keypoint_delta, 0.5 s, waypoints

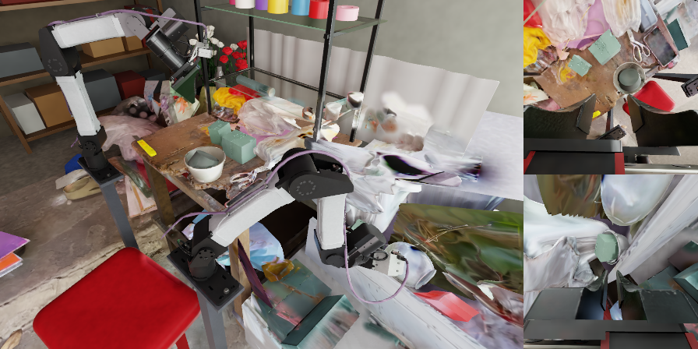R 306 738 594, 64 54 54, -14 78 -61, 17. L -220 379 912, 60 79 9, 14 1 -99, 63. Camera 881, 0 61 79, 100 0 0

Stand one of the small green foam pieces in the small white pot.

R500485494499503497501495502 L501500500499499505499500496
